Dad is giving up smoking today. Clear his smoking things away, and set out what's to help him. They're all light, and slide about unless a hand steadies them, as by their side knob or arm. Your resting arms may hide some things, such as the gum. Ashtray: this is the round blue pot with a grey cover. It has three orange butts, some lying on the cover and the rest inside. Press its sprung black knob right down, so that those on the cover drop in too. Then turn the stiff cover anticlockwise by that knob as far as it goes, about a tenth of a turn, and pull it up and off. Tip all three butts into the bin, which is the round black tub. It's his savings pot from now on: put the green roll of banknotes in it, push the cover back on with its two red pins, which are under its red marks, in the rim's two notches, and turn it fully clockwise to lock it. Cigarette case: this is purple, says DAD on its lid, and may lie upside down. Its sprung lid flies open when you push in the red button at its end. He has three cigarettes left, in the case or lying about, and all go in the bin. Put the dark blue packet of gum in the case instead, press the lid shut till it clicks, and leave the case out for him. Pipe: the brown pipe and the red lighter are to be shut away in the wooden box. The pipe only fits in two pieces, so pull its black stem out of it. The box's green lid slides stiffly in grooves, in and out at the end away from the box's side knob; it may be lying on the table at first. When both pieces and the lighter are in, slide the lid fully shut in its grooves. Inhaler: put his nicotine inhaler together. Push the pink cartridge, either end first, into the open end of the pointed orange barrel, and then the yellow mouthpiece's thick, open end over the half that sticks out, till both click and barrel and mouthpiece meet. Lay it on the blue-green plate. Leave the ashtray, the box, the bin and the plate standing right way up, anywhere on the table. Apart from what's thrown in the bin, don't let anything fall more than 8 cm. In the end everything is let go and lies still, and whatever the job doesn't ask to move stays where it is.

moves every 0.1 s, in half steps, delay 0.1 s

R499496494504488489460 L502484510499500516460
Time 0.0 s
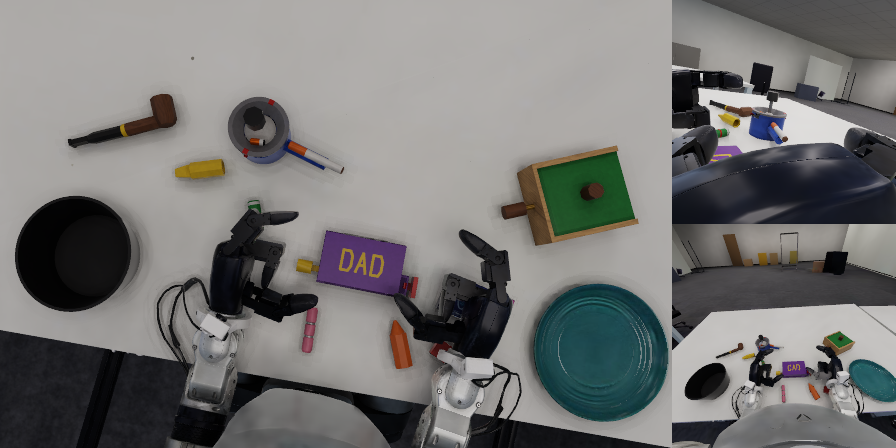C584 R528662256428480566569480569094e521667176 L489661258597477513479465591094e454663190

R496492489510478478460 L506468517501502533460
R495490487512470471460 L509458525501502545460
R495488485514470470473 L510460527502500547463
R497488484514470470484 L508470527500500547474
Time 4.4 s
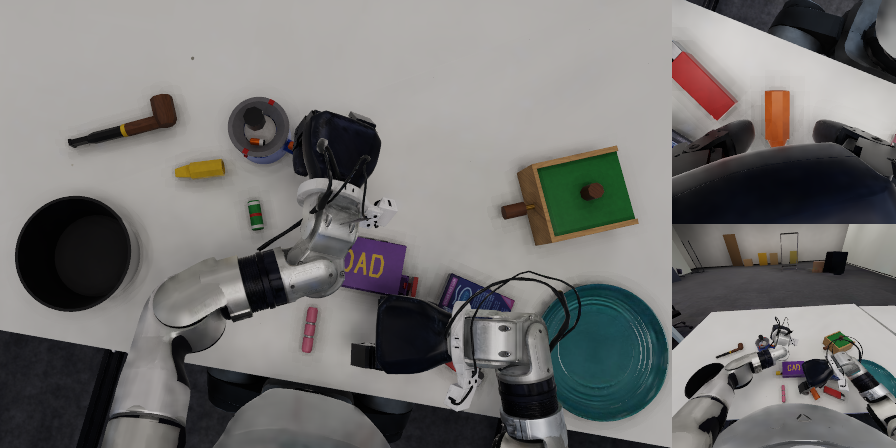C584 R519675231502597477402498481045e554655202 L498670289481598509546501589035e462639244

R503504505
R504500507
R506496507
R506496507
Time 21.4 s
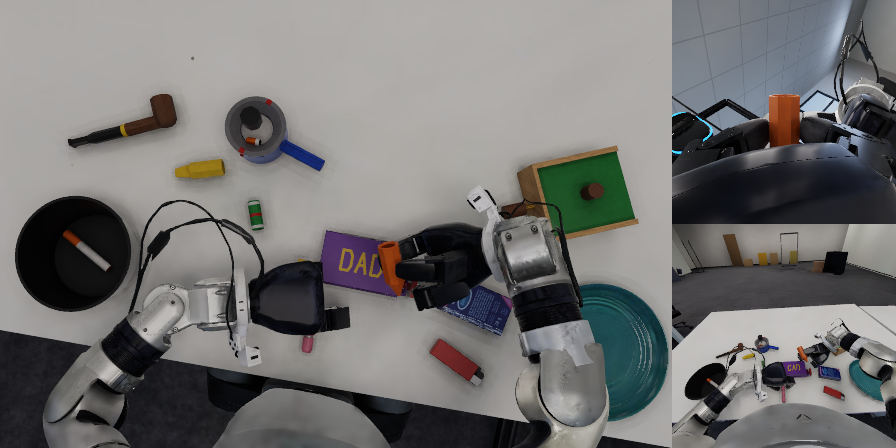C584 R515652255417447481444581519021e552630225 L491684241519597486597479485028e430652218

hold
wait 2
L500502498500500502470
L500502498500500502470
L500500498500500500481
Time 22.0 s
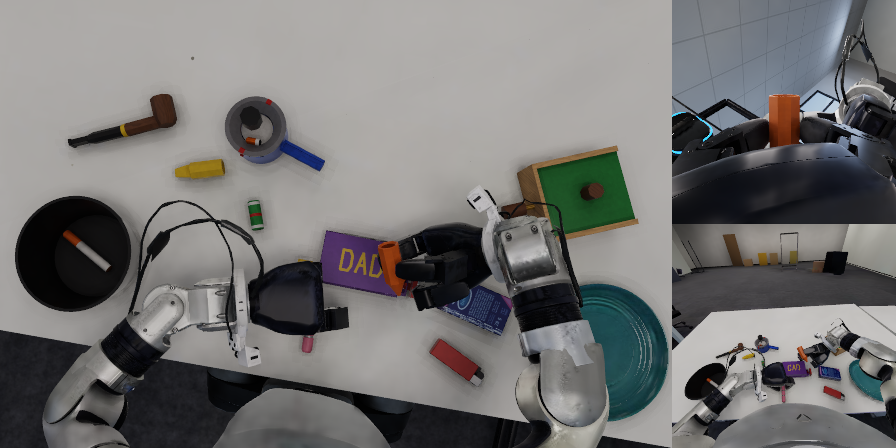C584 R515652255417447481444581519021e552630225 L491684240518597486597480486017e430652217

L502496502500500498490
L502496502500500498490
L502496502500500498490
L502496502
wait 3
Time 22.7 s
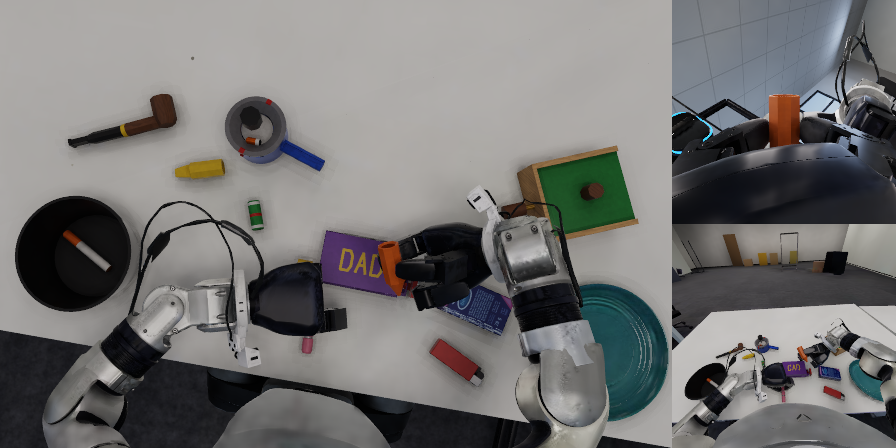C584 R515652255417447481444581519021e552630225 L491684240518597485597480486013e430652217

hold
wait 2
L503470504
L504440509502498500490
L506436509
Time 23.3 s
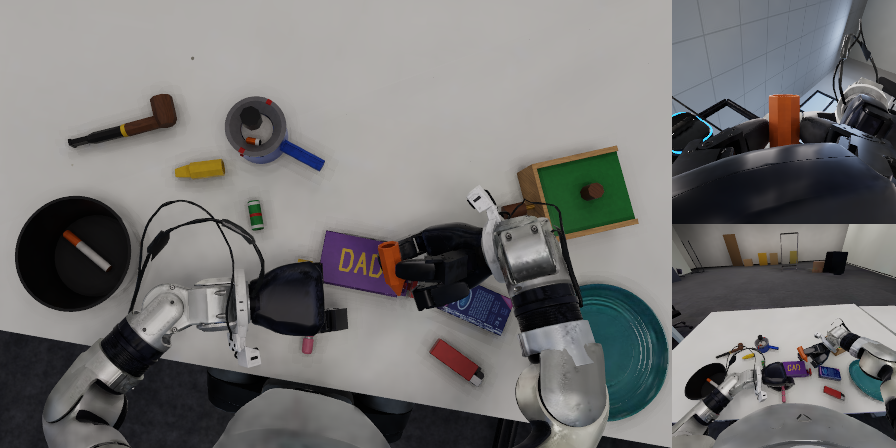C584 R515652255417447481444581519021e552630225 L491682240518597485597480485013e430652218

L507432515
L510428518502498498490
L509426523504496497490
L511426522503496495490
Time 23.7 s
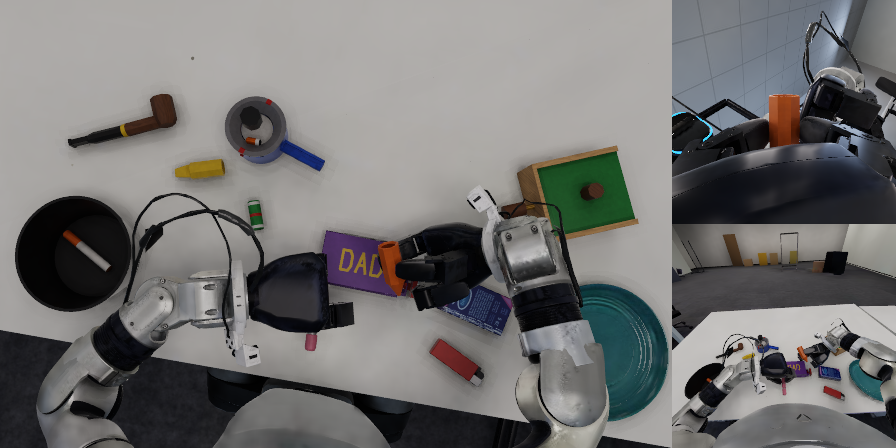C584 R515652255417447481444581519021e552630225 L493669243519597487597479485013e430649222

L512424526504496497490
L512422526502496498490
L510422527502494498490
L510422529502494498490
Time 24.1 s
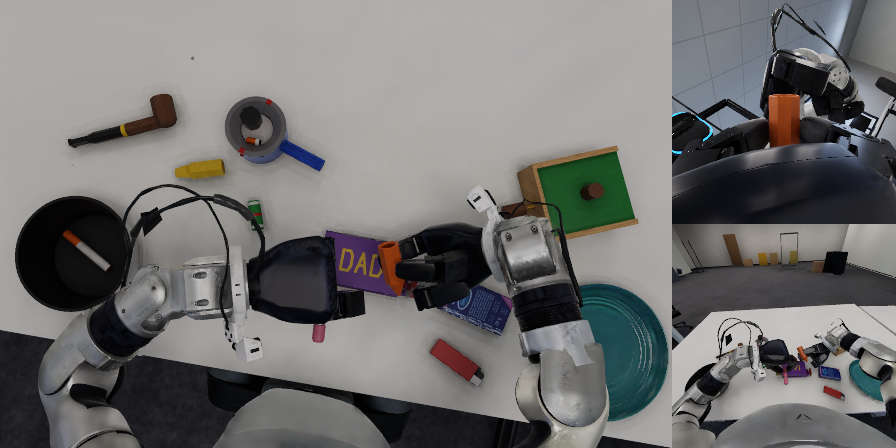C584 R515652255417447481444581519021e552630225 L496656247521597489596478485013e431646229

L510424529502494498490
L514430538503492495490
L519436549505490493490
L518450547505490495490
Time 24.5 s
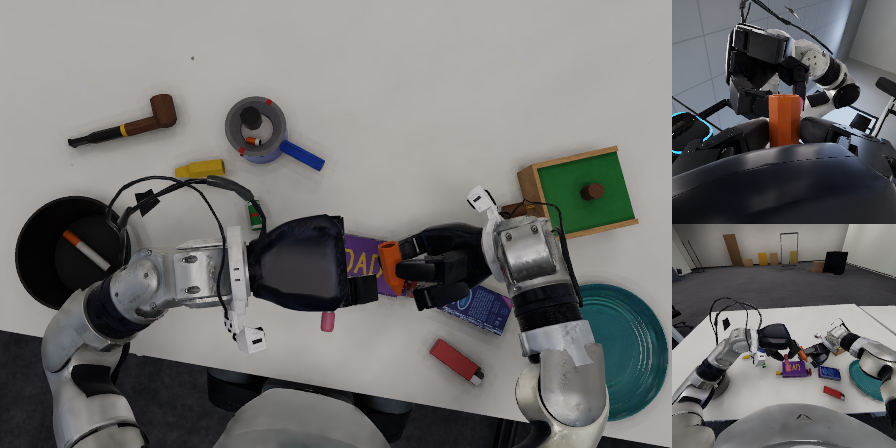C584 R515652255417447481444581519021e552630225 L499643252523597492596476486013e435640236

L522466557509488492490
L529478568512486489490
L527484568514486491490
L525494568516484490490
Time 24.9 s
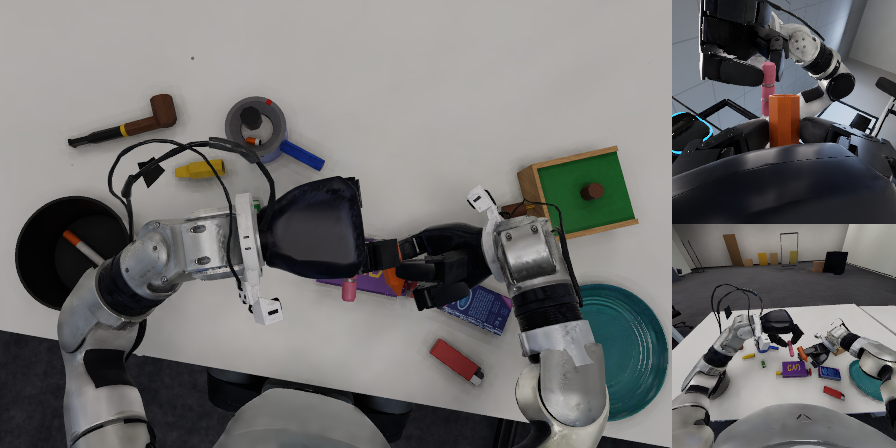C584 R515652255417447481444581519021e552630225 L504637261530595497595470489013e440637241

L524498564520482488490
L523500561520482488490
L519502551524482487490
L515504544525482484490
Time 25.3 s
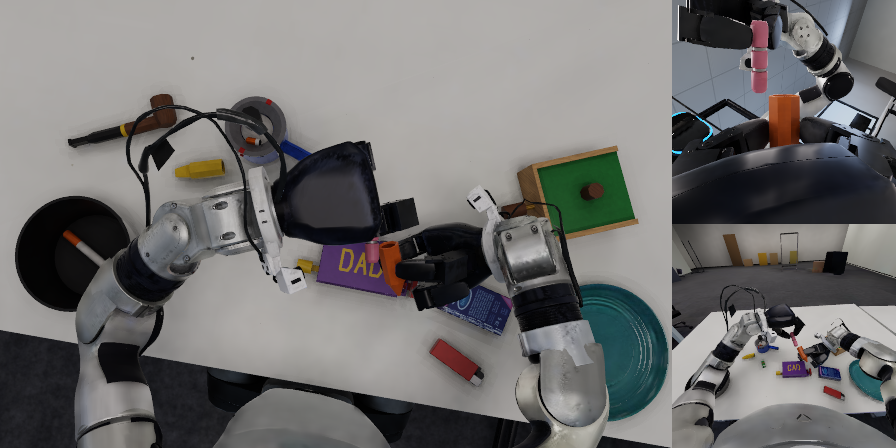C584 R515652255417447481444581519021e552630225 L508637270537593508593464494013e444638243

L511504534523482485490
L504508528518484490490
L500510518517488492490
L499512513515490493490
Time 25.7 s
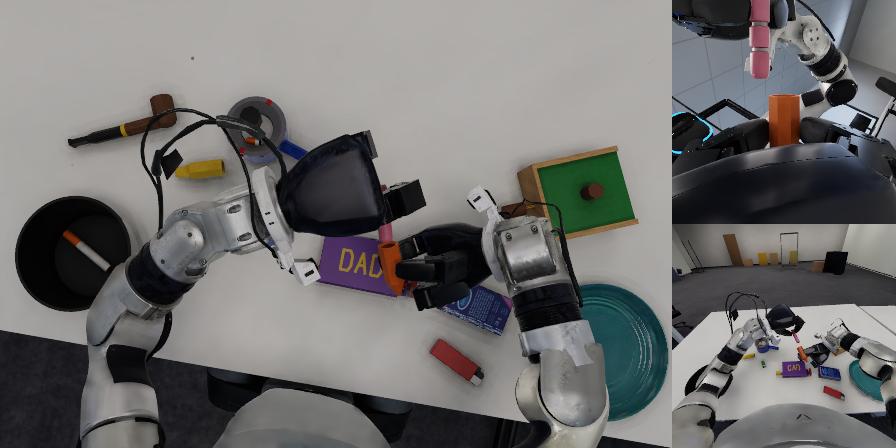C584 R515652255417447481444581519021e552630225 L510639274543588521590457497013e445641241

L500512510515490493490
L502512510515490493490
L500512510515490493490
L500506508511492496490
